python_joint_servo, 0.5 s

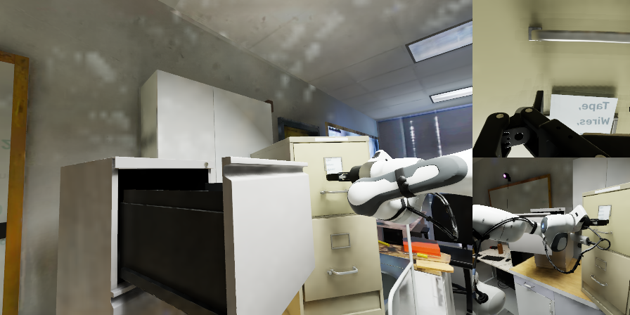R joints 12 -25 -47 -131 -1 202 -18, 493 -424 45, 86 -51 -3, 51 86 0, 88. Camera 130 442 73, 75 -66 8, -66 -75 -4
arm.servo_j([0.210, -0.434, -0.815, -2.288, -0.011, 3.532, -0.315])
arm.gripper.move(0.088)

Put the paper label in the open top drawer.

arm.servo_j([0.241, -0.383, -0.844, -2.244, -0.001, 3.564, -0.297])
